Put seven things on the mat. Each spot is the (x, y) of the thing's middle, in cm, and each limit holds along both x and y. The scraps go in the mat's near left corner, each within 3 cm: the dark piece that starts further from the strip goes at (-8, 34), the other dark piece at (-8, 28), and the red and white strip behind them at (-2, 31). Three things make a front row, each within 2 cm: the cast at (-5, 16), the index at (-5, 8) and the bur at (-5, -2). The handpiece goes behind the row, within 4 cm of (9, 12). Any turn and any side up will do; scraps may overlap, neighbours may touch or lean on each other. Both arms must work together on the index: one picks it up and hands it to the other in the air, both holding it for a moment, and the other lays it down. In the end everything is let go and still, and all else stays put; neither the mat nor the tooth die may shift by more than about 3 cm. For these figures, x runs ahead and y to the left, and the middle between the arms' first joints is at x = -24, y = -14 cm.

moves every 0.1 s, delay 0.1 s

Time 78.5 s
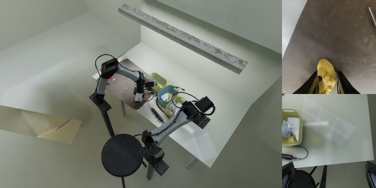C555 R586722364533587537572502430098 L504801447498600498402498520026

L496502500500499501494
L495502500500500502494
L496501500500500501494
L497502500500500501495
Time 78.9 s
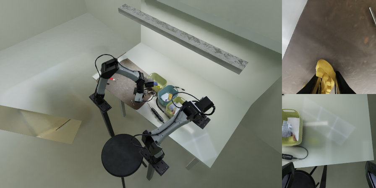C555 R586722364533587537572502430098 L504801447498600498402498520021

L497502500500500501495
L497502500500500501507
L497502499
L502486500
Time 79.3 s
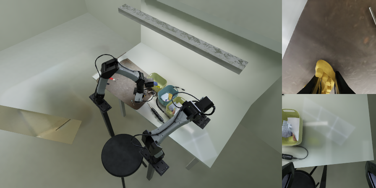C555 R586722364533587537572502430098 L504801447498600498402498520021

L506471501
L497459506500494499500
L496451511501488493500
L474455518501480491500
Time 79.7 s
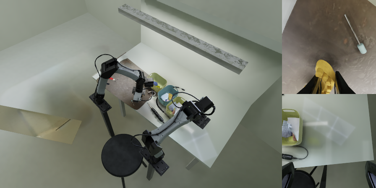C555 R586722364533587537572502430098 L499797447489599497402490519021

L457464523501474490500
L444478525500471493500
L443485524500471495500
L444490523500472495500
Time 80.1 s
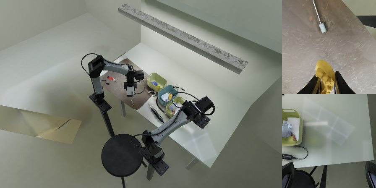C555 R586722364533587537572502430098 L482789455494600496400494492021

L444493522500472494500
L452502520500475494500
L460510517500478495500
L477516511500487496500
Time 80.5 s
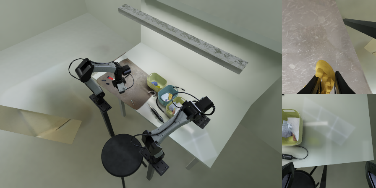C555 R586722364533587537572502430098 L461791463496600494408495461021

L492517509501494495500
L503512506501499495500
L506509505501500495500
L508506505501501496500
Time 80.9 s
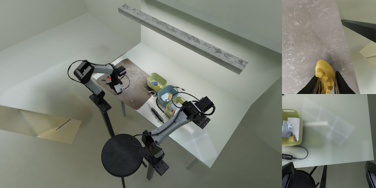C555 R586722364533587537572502430098 L455798465498600494412495452021

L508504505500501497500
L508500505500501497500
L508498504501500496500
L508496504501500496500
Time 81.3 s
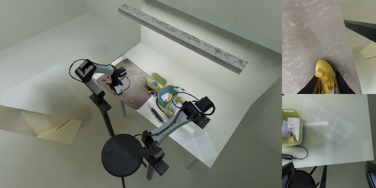C555 R586722364533587537572502430098 L455801465498600493412495453021

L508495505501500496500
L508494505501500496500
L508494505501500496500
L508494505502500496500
